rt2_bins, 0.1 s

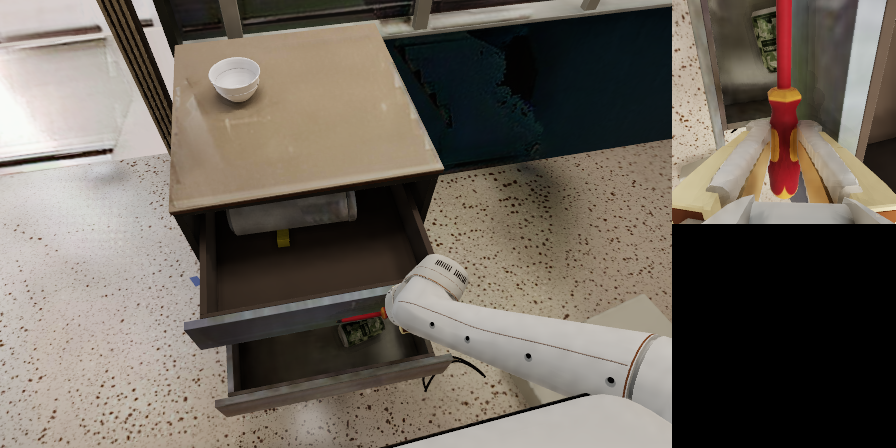R 457 -157 -148, 33 -1 -94, 94 -4 33, 21. Camera 152 48 669, 56 -13 -82, -23 -97 0

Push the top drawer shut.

0 134 129 128 128 127 129 255
